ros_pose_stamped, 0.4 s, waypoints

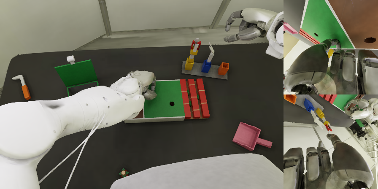R 657 -232 228, 19 46 -87, -94 33 -3, 28, tips -49 -72 197, -46 -107 197, -28 -73 100, -8 -77 94, 10 -85 84. L 551 9 42, 4 -34 -94, 99 12 -1, 0, tips -41 89 186, -42 94 184, -28 77 99, -7 79 94, 11 86 83. Camera 174 71 766, 45 -2 -89, -4 -100 0
right_pose: {position: {x: 0.6567, y: -0.2319, z: 0.2280}, orientation: {x: -0.563, y: 0.786, z: 0.136, w: 0.216}}
right_gripper: {position: 0.0278}
right_thumb: {thumb_x: -0.0494, thumb_y: -0.0722, thumb_z: 0.1972}
right_index: {index_x: -0.0459, index_y: -0.1068, index_z: 0.1969}
right_middle: {middle_x: -0.0283, middle_y: -0.0733, middle_z: 0.0997}
right_ring: {ring_x: -0.0083, ring_y: -0.0772, ring_z: 0.0940}
right_little: {little_x: 0.0102, little_y: -0.0845, little_z: 0.0839}
left_pose: {position: {x: 0.5515, y: 0.0085, z: 0.0420}, orientation: {x: 0.654, y: 0.737, z: -0.117, w: 0.128}}
left_gripper: {position: 0.0000}
left_thumb: {thumb_x: -0.0411, thumb_y: 0.0889, thumb_z: 0.1863}
left_index: {index_x: -0.0420, index_y: 0.0943, index_z: 0.1842}
left_middle: {middle_x: -0.0282, middle_y: 0.0767, middle_z: 0.0992}
left_ring: {ring_x: -0.0075, ring_y: 0.0792, ring_z: 0.0939}
left_little: {little_x: 0.0111, little_y: 0.0855, little_z: 0.0834}

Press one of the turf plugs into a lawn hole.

right_pose: {position: {x: 0.6570, y: -0.2318, z: 0.2282}, orientation: {x: -0.564, y: 0.786, z: 0.136, w: 0.216}}
right_gripper: {position: 0.0301}
right_thumb: {thumb_x: -0.0495, thumb_y: -0.0723, thumb_z: 0.1972}
right_index: {index_x: -0.0458, index_y: -0.1064, index_z: 0.1968}
right_little: {little_x: 0.0102, little_y: -0.0846, little_z: 0.0839}
left_pose: {position: {x: 0.5506, y: 0.0079, z: 0.0387}, orientation: {x: 0.655, y: 0.736, z: -0.117, w: 0.127}}
left_thumb: {thumb_x: -0.0412, thumb_y: 0.0888, thumb_z: 0.1864}
